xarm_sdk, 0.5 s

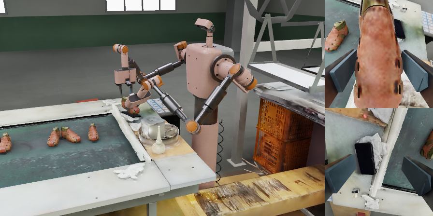R 488 -221 204, 0 0 -100, 98 22 0, 67. L 501 -13 176, 10 -75 -66, -96 -25 14, 60. Camera 938 1743 827, -32 -88 -34, -94 34 0
right.set_servo_cartesian([488.1, -221.3, 204.4, 180.0, -0.2, 102.7])
right.set_gripper_position(726)
left.set_servo_cartesian([500.6, -12.8, 176.3, 168.1, -47.9, -66.4])
left.set_gripper_position(654)

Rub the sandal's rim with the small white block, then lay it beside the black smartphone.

right.set_servo_cartesian([476.2, -263.7, 191.1, 179.7, -0.2, 104.0])
right.set_gripper_position(710)
left.set_servo_cartesian([504.0, -9.1, 183.6, 155.7, -49.5, -53.1])
left.set_gripper_position(213)
